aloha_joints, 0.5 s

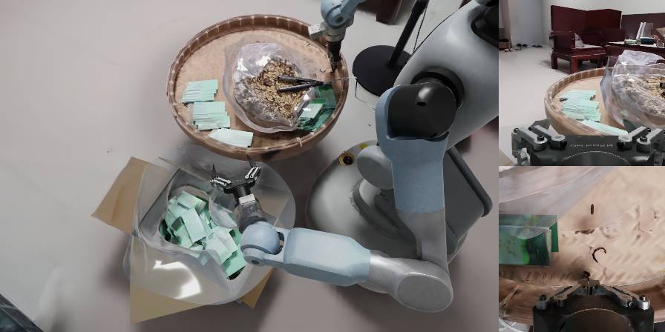R joints 55 86 -130 94 120 -39 -4, 405 -159 434, -11 -18 -98, 85 -53 1, 3. L joints 105 -67 -77 -103 -36 -1 57, 305 440 556, 89 -38 -26, -39 -92 1, 104. Camera -78 682 1406, 35 -29 -89, -65 -76 -1
[1.840, -1.163, -1.348, -1.798, -0.621, -0.025, 0.988, 1.00, 0.952, 1.505, -2.268, 1.643, 2.098, -0.680, -0.076, 0.03]

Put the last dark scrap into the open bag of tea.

[1.855, -1.119, -1.363, -1.782, -0.601, 0.032, 0.976, 1.00, 1.013, 1.465, -2.263, 1.663, 2.126, -0.695, -0.112, 0.00]
